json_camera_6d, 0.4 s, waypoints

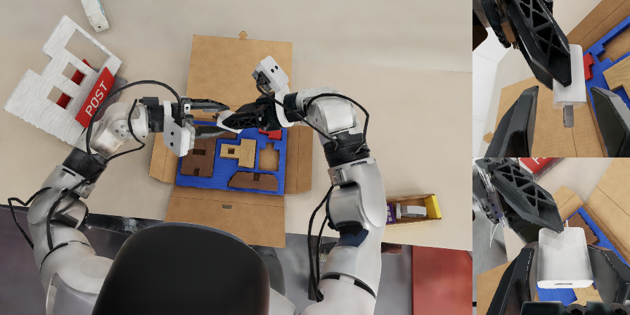R -5 -74 626, -87 9 49, 39 -48 78, 40. L -27 -72 626, 94 -4 33, -16 82 55, 42. Camera 684, 0 -29 -96
{"right": {"position": [-0.005, -0.074, 0.626], "rotation": [-0.306, -0.871, -0.385, 0.392, -0.484, 0.782], "gripper": 0.040}, "left": {"position": [-0.027, -0.072, 0.626], "rotation": [0.293, 0.576, -0.763, -0.159, 0.817, 0.555], "gripper": 0.042}}

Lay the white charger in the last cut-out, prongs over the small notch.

{"right": {"position": [-0.005, -0.075, 0.626], "rotation": [-0.305, -0.870, -0.387, 0.392, -0.485, 0.782], "gripper": 0.030}, "left": {"position": [-0.059, -0.070, 0.614], "rotation": [0.295, 0.573, -0.764, -0.157, 0.818, 0.553], "gripper": 0.042}}
